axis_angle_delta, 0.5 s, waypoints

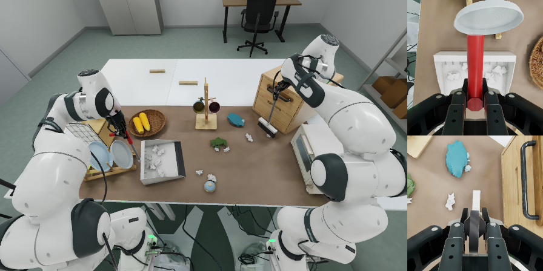R 650 -364 380, 35 17 -92, 55 -84 5, 20. L 401 426 306, 0 0 -100, 97 23 0, 20. Camera -129 9 965, 63 3 -78, 3 -100 -2

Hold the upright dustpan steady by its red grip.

right position: 4.2 -11.6 -4.3; rotation: 0.59 0.24 0.77 5.4; gripper: 0.0
left position: 0.0 0.0 0.0; rotation: -0.22 -0.23 0.95 0.1; gripper: 0.0
